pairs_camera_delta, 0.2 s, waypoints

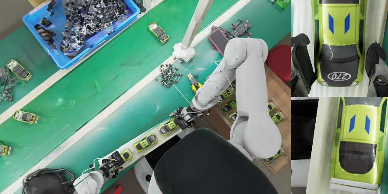R 173 150 1137, -53 64 56, -63 -73 25, 115. L -152 346 1103, 40 -16 90, 61 78 -14, 58. Camera 1168, 0 -16 -99

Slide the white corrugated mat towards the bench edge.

R: position x=+9 y=+4 z=+3 rotation rx=-0.2 ry=+1.4 rz=-0.6 grip=-3 | L: position x=+3 y=-4 z=+1 rotation rx=+0.7 ry=+0.7 rz=+4.3 grip=-17
